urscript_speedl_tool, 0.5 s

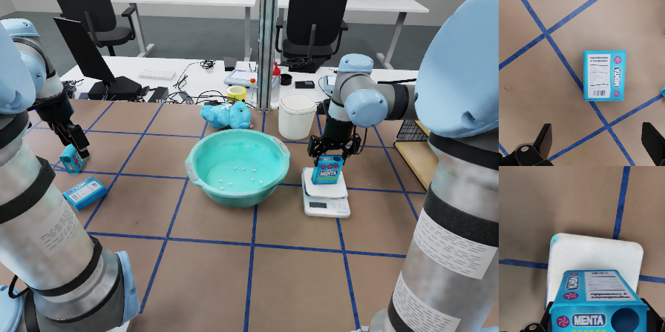R 251 566 642, 0 100 0, 100 0 8, 80. L -468 489 598, 0 100 0, -80 0 60, 87. Camera 674, 1 67 74, 100 -1 0

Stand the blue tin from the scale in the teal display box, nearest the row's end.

speedl(in_tool([0.015, 0.113, -0.213, 0.00, 0.00, 0.00]), a=5) # right
rq_move(139) # right
speedl(in_tool([0.025, 0.042, 0.179, 0.00, 0.00, 0.00]), a=5) # left
rq_move(0) # left
